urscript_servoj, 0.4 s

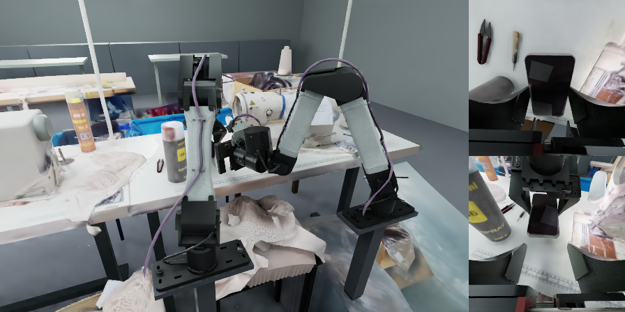R joints 54 119 44 66 37 3, 359 72 65, 95 28 -13, 29 -96 5, 86. L joints -20 126 105 -48 -16 -33, 466 111 70, 42 13 -90, 29 -96 -1, 76. Camera -394 322 480, 83 -31 -46, -35 -94 0
servoj([0.9414, 2.0736, 0.7696, 1.1452, 0.6506, 0.0459]) # right
rq_move(3) # right
servoj([-0.3439, 2.1905, 1.8290, -0.8312, -0.2747, -0.5836]) # left
rq_move(31) # left

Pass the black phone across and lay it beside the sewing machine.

servoj([0.9312, 1.7154, 0.6095, 0.7747, 0.6825, 0.2002]) # right
rq_move(0) # right
servoj([-0.3063, 2.3477, 2.0440, -0.9045, -0.1740, -0.4090]) # left
rq_move(150) # left
